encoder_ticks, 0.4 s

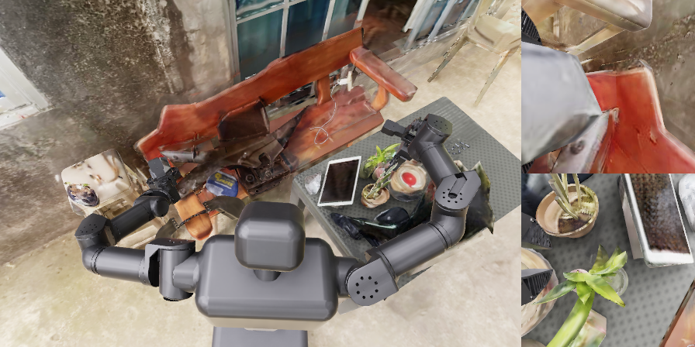R joints -121 -61 132 -72 -30 30 78, 491 -505 182, -4 10 -99, 88 -47 -8, 21. L joints -33 73 -64 -104 99 -8 54, 503 476 13, 66 41 -62, 53 -85 0, 94. Camera -151 22 1223, 49 0 -87, 3 -100 1
672,1357,3548,1232,1701,2389,2940,21,1677,2877,1319,870,3169,1956,2665,94

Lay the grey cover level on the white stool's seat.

673,1357,3548,1232,1702,2388,2940,22,1676,2874,1321,871,3166,1954,2671,70
